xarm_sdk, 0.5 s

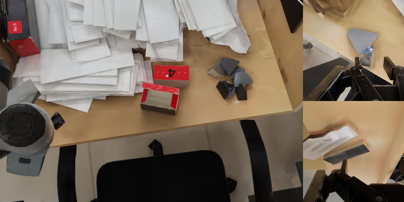R 353 -506 403, 51 -1 -86, -1 100 -2, 87. L 227 289 46, 20 27 -94, 50 -85 -13, 46. Camera 6 -11 861, 32 0 -95, -13 -99 -5
right.set_servo_cartesian([353.3, -506.5, 403.1, -179.0, 30.5, -178.7])
right.set_gripper_position(844)
left.set_servo_cartesian([227.0, 289.4, 46.3, -171.9, -17.6, 28.1])
left.set_gripper_position(440)

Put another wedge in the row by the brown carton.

right.set_gripper_position(850)
left.set_servo_cartesian([228.1, 294.7, 44.2, -171.2, -18.3, 27.4])
left.set_gripper_position(434)
